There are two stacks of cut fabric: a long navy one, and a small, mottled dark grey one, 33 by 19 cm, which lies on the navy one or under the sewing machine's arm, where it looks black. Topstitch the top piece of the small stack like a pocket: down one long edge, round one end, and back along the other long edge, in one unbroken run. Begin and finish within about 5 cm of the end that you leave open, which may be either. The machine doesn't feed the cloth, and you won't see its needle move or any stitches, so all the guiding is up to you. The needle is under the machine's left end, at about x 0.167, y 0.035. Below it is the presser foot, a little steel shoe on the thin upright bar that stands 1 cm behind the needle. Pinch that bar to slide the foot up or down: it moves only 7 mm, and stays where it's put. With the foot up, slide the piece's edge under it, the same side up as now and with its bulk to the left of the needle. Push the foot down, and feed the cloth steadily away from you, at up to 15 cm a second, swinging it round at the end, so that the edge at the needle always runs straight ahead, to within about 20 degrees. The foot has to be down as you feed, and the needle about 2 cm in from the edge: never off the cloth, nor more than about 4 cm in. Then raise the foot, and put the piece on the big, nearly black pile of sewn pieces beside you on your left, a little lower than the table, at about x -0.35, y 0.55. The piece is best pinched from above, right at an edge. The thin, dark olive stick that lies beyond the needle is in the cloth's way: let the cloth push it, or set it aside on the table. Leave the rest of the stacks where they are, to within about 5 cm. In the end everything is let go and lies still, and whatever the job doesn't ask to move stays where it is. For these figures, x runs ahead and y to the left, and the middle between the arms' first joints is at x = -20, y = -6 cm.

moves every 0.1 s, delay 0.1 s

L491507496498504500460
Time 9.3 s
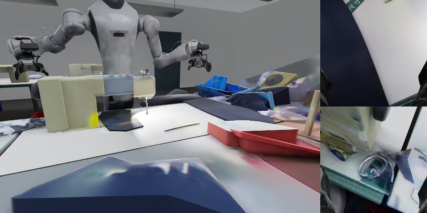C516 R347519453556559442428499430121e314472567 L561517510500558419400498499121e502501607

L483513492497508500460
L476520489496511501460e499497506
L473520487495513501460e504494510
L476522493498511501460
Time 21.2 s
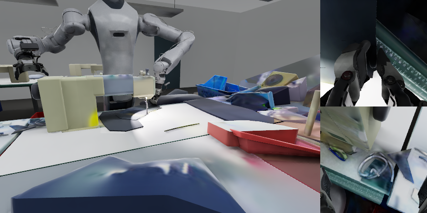C516 R347519453556559442428499430121e314472567 L493575526479597507547504588008e548468569

L534500497501509498493
L536500497501511499493
L533500496500509499493
L534500496500508498493
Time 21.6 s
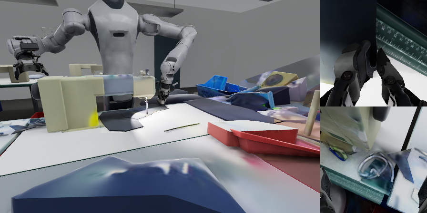C516 R347519453556559442428499430121e314472567 L506575525481598511560503580008e550460567

L535500495500510499493e503483488
L533500494500508499493e502485488
L535500493501508498493
L535500492501509499493
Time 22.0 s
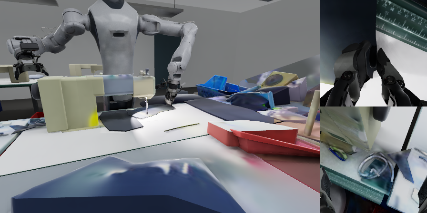C516 R347519453556559442428499430121e314472567 L518575523483598513570502572008e551455563

L532500492500508498493
L532500491500508498493
L530500491500508500493
L530499491500506499493
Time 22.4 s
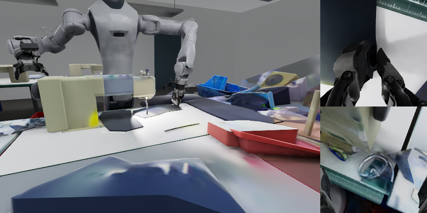C516 R347519453556559442428499430121e314472567 L530575520486598516578501562008e551453560

L518500495500503499493
L514500495500503499493
L514500495500504500493
L515500494500504500493
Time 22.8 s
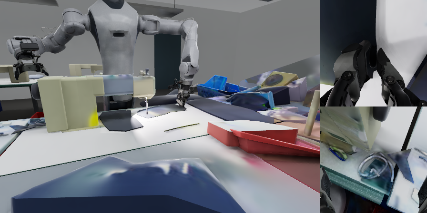C516 R347519453556559442428499430121e314472567 L538575517487598516582501557008e551452558

L512500496
L510500497500502499493
L508500497
L506500498500502500493
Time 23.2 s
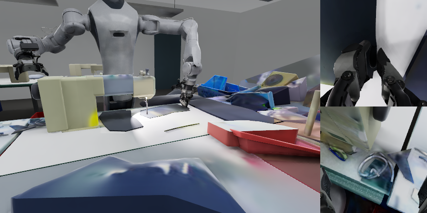C516 R347519453556559442428499430121e314472567 L543575516488598517584501554008e550452557

L506500498
L507500498500502500493
L506499497
L504499498
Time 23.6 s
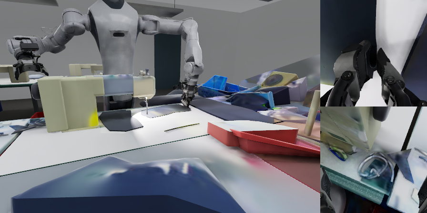C516 R347519453556559442428499430121e314472567 L545575515488598517586501552008e550452556

hold
hold
hold
L500500500500500500523
L500499500500500500523
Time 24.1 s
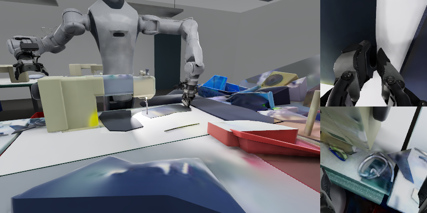C516 R347519453556559442428499430121e314472567 L546575515489598517586501552010e550452556

L500496500500500500518
L500493500
L493489501499492499500
L487486502498484498500
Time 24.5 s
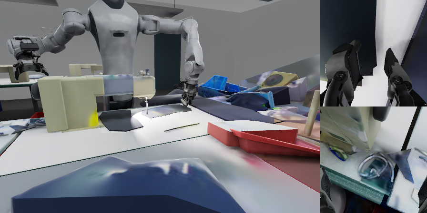C516 R347519453556559442428499430121e314472567 L545573515489598517585500553030e550451557

L481487501497482499500
L481489500497482499500
L481493501498481499500
L481497502499481500500
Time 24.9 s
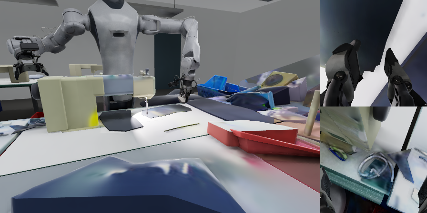C516 R347519453556559442428499430121e314472567 L540568515489599510568500574030e552449564

L481499503499481500500
L481499503499482499500
L481499504499482499500
L480499503499481499500
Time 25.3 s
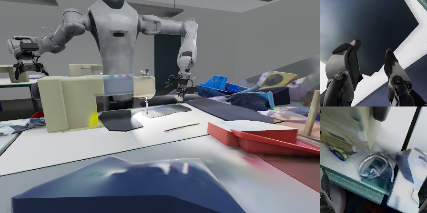C516 R347519453556559442428499430121e314472567 L533568516489599505545500589030e553451569

L481500504500481499500
L481500504500482499500
L481500504500481499500
L481500504500481499500e500500501
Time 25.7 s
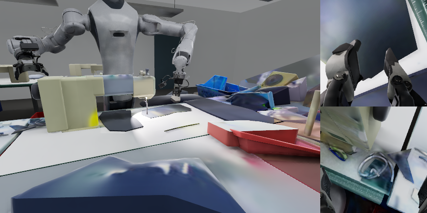C516 R347519453556559442428499430121e314472567 L527567517490600501518501598030e552454573

L481499504500482499500e500499499
L482498505500483498500
L481499503500482498500
L481500505501482499500
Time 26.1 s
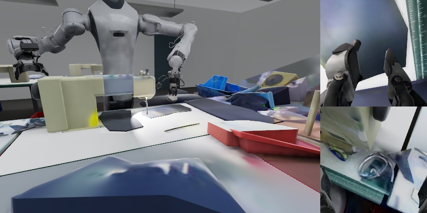C516 R347519453556559442428499430121e314472567 L520567518494600498491502600030e552455573

L480500504501482499500
L480500504501482499500
L479503504501483499500
L482505504502485499500
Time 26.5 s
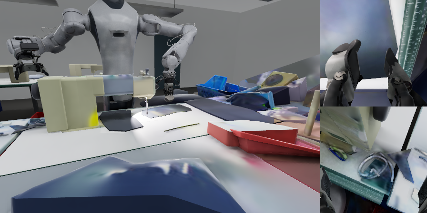C516 R347519453556559442428499430121e314472567 L513567519497600497464502593030e552457572

L485504504502489500500
L489504503501492500500
L490504503501494499500
L491504503501495499500
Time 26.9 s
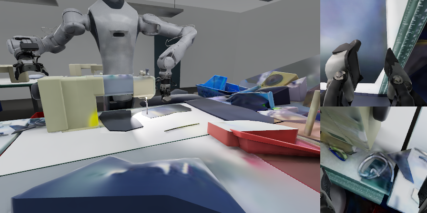C516 R347519453556559442428499430121e314472567 L509569520499600498449501586030e551460570

L491504502501495500500
L493504502501495500500
L493504502501496500500
L494503502501496500500
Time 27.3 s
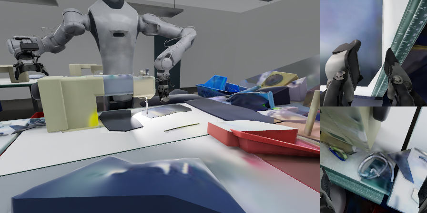C516 R347519453556559442428499430121e314472567 L506570521500600498444501583030e550462568

L496502502501497500500
L498501502
hold
hold
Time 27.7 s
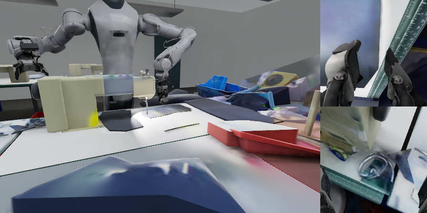C516 R347519453556559442428499430121e314472567 L505571521501600499441501581030e549463567

hold
L499504501
L499506501
L499507501
L499507501
L499505501
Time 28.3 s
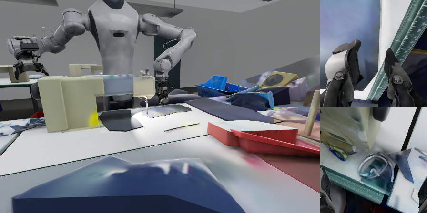C516 R347519453556559442428499430121e314472567 L504573521500600499441501581030e549464567

L500505501
L500506501
L500504502
L499502501
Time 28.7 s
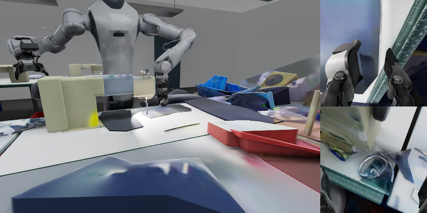C516 R347519453556559442428499430121e314472567 L504575521500600499441501581030e548465566

L500501501500500500470
L500501501500500500470
L500500501500500500482
L500500501500500500493
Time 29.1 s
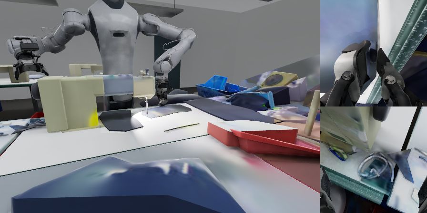C516 R347519453556559442428499430121e314472567 L504575521500600499441501581008e548465566

L500500501500500500493
L500500501500500500493
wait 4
L503500500500505500493
L506500501500509500493
L511500501500513499493
L514500501500516499493
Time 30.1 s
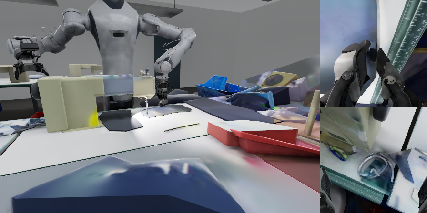C516 R347519453556559442428499430121e314472567 L505575522500600500449500586008e549465567

L514499501500518499493
L514499501499518499493
L513499500499517500493
L513499501500517500493
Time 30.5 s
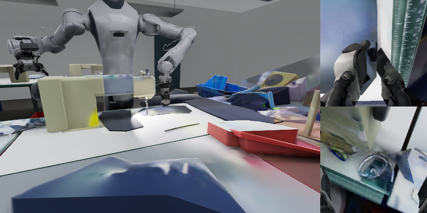C516 R347519453556559442428499430121e314472567 L510575523500600499473501596008e550462568

L512499499500517499493
L511499498500517499493
L509500496500518500493e500499503
L509500496500517500493e500499502
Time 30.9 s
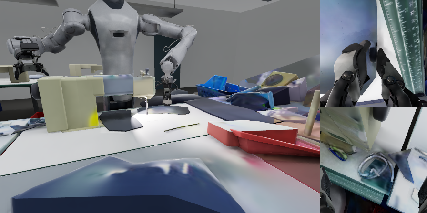C516 R347519453556559442428499430121e314472567 L514575523500600499499501600008e551460568

L506500496499516500493
L506499496499517499493
L505499495500518499493
L503499494500518499493
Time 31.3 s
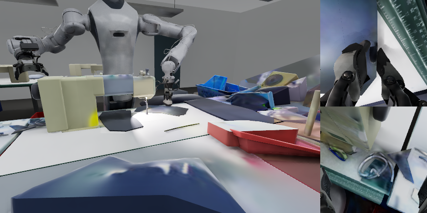C516 R347519453556559442428499430121e314472567 L516575521499600499524501597008e551459568

L501499492500518500493
L500499492500518500493e500490482
L500499492499517499493e499489479
L499499492499518499493
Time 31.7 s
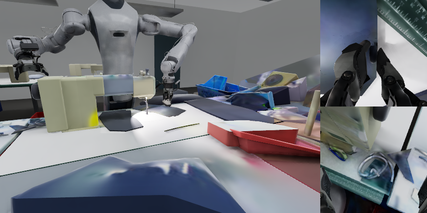C516 R347519453556559442428499430121e314472567 L515575519499600499549501587008e551457563

L497499492500518499493
L495499491500518499493
L493499492500517499493
L493499493500515500493
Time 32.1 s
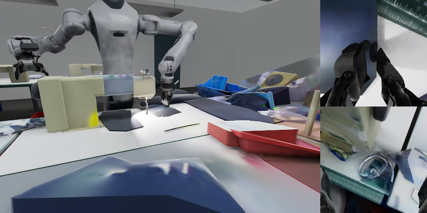C516 R347519453556559442428499430121e314472567 L513575516499600500569501572008e550454556

L494499494499511500493e495490480
L496499495499509499493e495490481
L497499496500508499493
L495499496500508500493
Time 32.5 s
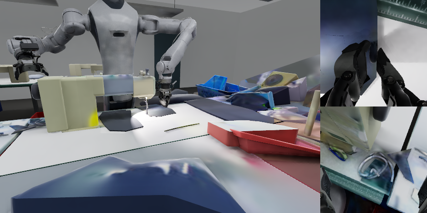C516 R347519453556559442428499430121e314472567 L510575515499600500580501560008e548452549

L495499495499508500493
L496499495499507499493
L498499497500504499493e496494489
L500499498e497495492
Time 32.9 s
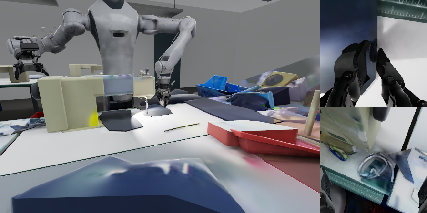C516 R347519453556559442428499430121e314472567 L507575514499600499585501552008e547451546

L502499498
L501499498
L501499497
L501499498
hold
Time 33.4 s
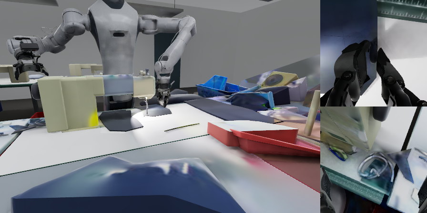C516 R347519453556559442428499430121e314472567 L507575514499600500586501551008e546450545

hold
hold
hold
L500500500500500500523
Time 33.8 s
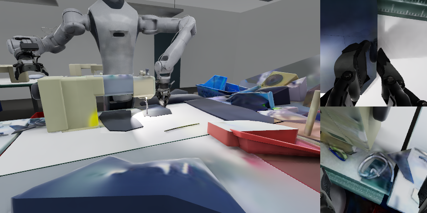C516 R347519453556559442428499430121e314472567 L508575514500600499586501551008e546450545

L500499500500500500523
L500496500500500500518
L500493500
L500486498504493503500
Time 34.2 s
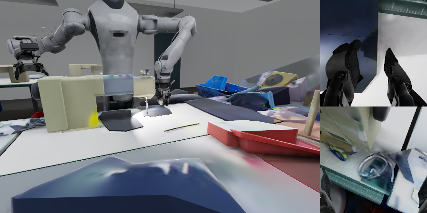C516 R347519453556559442428499430121e314472567 L508574513500600499586501551029e546449545

L501481495508486506500e501483498
L502481488507484507500e499484496
L503485488507484506500
L501491491508484507500
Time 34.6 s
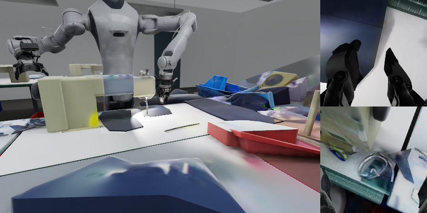C516 R347519453556559442428499430121e314472567 L507568512491599509575501566029e547444544

L500494489507485508500
L500496490507485508500
L499497492507484509500e497500494
L499498492506484510500e497501495
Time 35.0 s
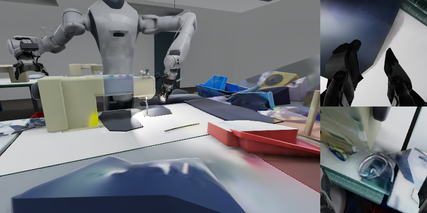C516 R347519453556559442428499430121e314472567 L507565509476596516558501582029e546444544

L501498492506485509500
L500498491506485510500
L498499492505485511500
L499499492504484511500
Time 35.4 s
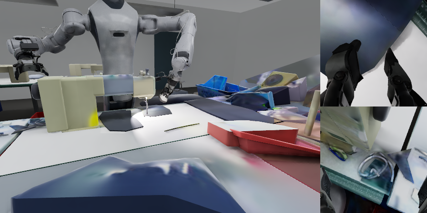C516 R347519453556559442428499430121e314472567 L506564506458589517538500592029e546446543

L499499493504484511500
L498499491503484511500
L497499491502484511500
L496500490501485512500
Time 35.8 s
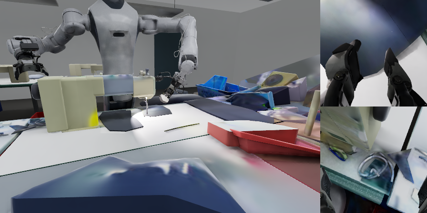C516 R347519453556559442428499430121e314472567 L504563502441580510517500599029e546450545

L496500489501485513500
L495501487501485513500
L493501486500485512500
L492502485499485512500
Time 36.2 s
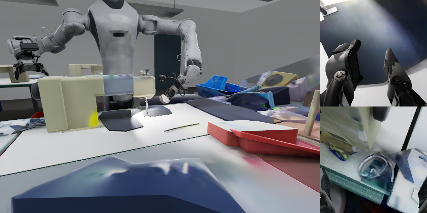C516 R347519453556559442428499430121e314472567 L502562497427568497495500600029e546455547

L492501486499486513500
L492502486498486513500
L491502485497485513500
L491502486497485513500
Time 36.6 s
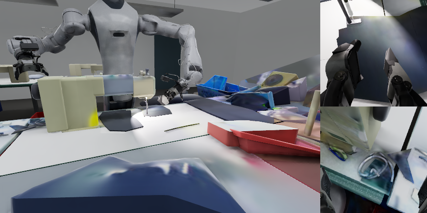C516 R347519453556559442428499430121e314472567 L498562490418553478474500597029e544462548

L491502486496486512500
L488503484495486512500
L485503483495486513500
L480505484496491511500
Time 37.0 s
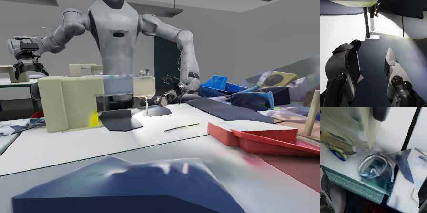C516 R347519453556559442428499430121e314472567 L494561483417536458455499589029e542470550

L479506486497496507500
L481504487497498505500
L489503493498498503500
L491503495499499502500
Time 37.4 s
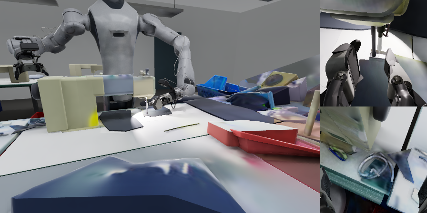C516 R347519453556559442428499430121e314472567 L486563477417525451449498586029e536478548

L491503495
L490502495499500502500
L492503496
L494503497
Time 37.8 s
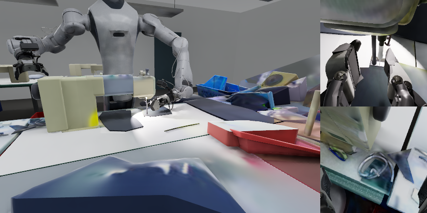C516 R347519453556559442428499430121e314472567 L483564475416523450449498586029e534480546

L494502497500501501500
L495502498
L494502498499500501500
L495502498e495507502
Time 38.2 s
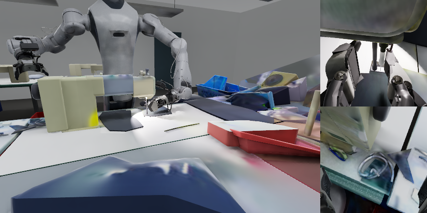C516 R347519453556559442428499430121e314472567 L481564473416522451449498586029e532481545

L497502499
hold
hold
hold
